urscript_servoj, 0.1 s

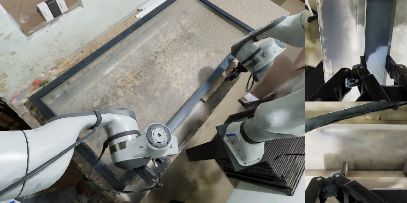R joints -19 12 6 -159 50 175 -94, 349 -697 7, 11 6 -99, -53 85 -1, 88. L joints -71 33 -16 -104 8 135 -31, 42 -80 85, -5 1 -100, 85 53 -4, 36. Camera 3 1 868, 32 -20 -93, -29 -95 10
servoj([-0.3377, 0.2125, 0.0981, -2.7818, 0.8668, 3.0567, -1.6395]) # right
rq_move(0) # right
servoj([-1.2335, 0.5737, -0.2870, -1.8148, 0.1406, 2.3520, -0.5427]) # left
rq_move(151) # left

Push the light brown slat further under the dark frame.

servoj([-0.4222, 0.2299, 0.2097, -2.7435, 1.0305, 3.0581, -1.7794]) # right
rq_move(255) # left
